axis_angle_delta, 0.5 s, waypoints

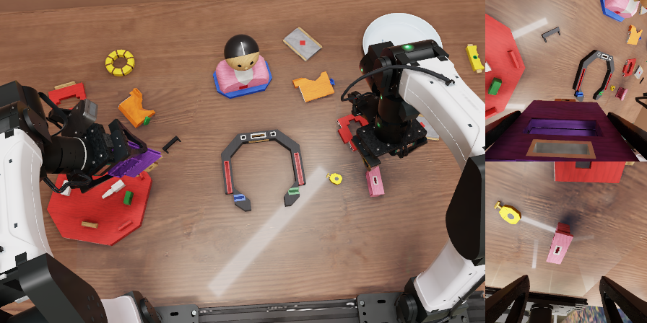R 278 -222 101, -26 -14 -96, 34 -94 5, 66. L 283 254 173, 21 -54 -81, 29 -76 58, 80. Camera 30 52 850, 33 0 -94, -6 -100 -2

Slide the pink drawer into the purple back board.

right position: -0.2 0.0 0.1; rotation: 0.21 -0.16 -0.96 19.6; gripper: 6.5
left position: 0.0 0.0 0.0; rotation: -0.02 -0.88 -0.48 0.1; gripper: 4.0
